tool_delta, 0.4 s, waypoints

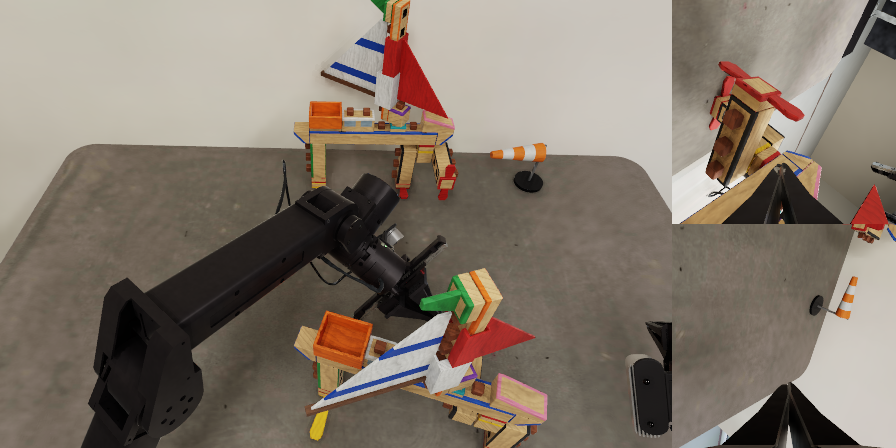R 378 464 242, 7 62 78, -22 -75 62, 0. L 148 547 297, 77 52 -38, 62 -75 24, 0. Camera 716, 1 76 65, 100 -1 0

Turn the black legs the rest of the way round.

R500500500500500500500 L500495516500496497500
